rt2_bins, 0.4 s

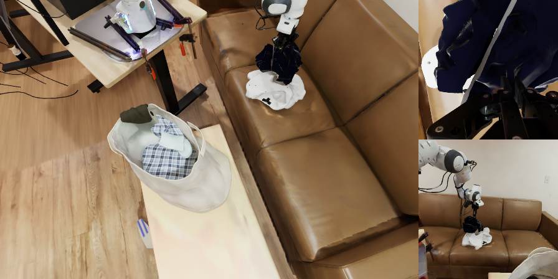R 589 400 296, 0 9 -100, 53 85 8, 10. Camera 948 -523 1137, -31 32 -90, 74 67 -2

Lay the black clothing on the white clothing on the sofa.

0 125 127 107 129 128 128 254
